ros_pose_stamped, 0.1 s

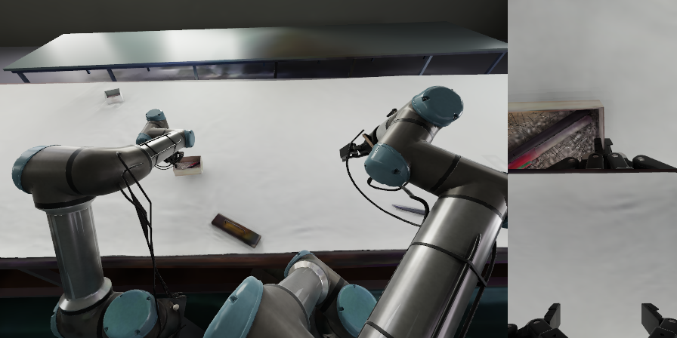R 374 -361 412, 47 1 -88, 0 100 1, 88. L 688 389 73, 0 0 -100, -10 99 0, 3. Camera -106 -27 888, 68 0 -73, -2 -100 -1
right_pose: {position: {x: 0.3744, y: -0.3605, z: 0.4116}, orientation: {x: 0.001, y: 0.971, z: 0.004, w: 0.240}}
right_gripper: {position: 0.0876}
left_pose: {position: {x: 0.6885, y: 0.3889, z: 0.0733}, orientation: {x: 0.051, y: -0.999, z: -0.002, w: 0.002}}
left_gripper: {position: 0.0030}

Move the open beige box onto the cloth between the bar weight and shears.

left_pose: {position: {x: 0.7000, y: 0.2455, z: 0.0718}, orientation: {x: 0.052, y: -0.999, z: -0.001, w: 0.002}}
left_gripper: {position: 0.0000}
